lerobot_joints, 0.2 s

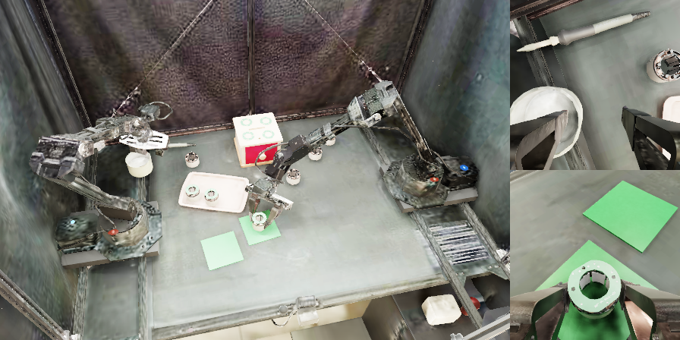R joints -9 34 6 68 42 -109, -42 72 29, -56 48 -68, 66 75 -1, 45. L joints 69 -24 56 1 35 -1, 247 374 99, 35 -14 -93, -37 -93 0, 53. Camera -703 218 1040, 65 -13 -75, -20 -98 0
{"right_j1.pos": -9.4, "right_j2.pos": 34.4, "right_j3.pos": 6.3, "right_j4.pos": 68.1, "right_j5.pos": 42.0, "right_j6.pos": -108.8, "right_grip.pos": 85, "left_j1.pos": 69.1, "left_j2.pos": -24.1, "left_j3.pos": 56.3, "left_j4.pos": 0.9, "left_j5.pos": 35.3, "left_j6.pos": -0.9, "left_grip.pos": 100}

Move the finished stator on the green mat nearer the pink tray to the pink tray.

{"right_j1.pos": -9.6, "right_j2.pos": 31.9, "right_j3.pos": 5.8, "right_j4.pos": 65.4, "right_j5.pos": 42.7, "right_j6.pos": -104.3, "right_grip.pos": 61, "left_j1.pos": 69.1, "left_j2.pos": -24.1, "left_j3.pos": 56.3, "left_j4.pos": 0.9, "left_j5.pos": 35.3, "left_j6.pos": -0.9, "left_grip.pos": 100}
